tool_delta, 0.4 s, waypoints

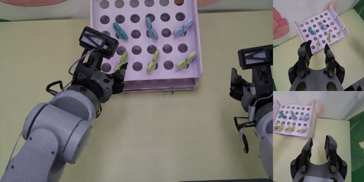R 235 804 261, -14 59 80, 99 0 17, 42. L -51 801 278, 34 60 72, 91 0 -42, 42. Camera 1037, 0 97 26, 100 0 0

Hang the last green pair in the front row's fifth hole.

done
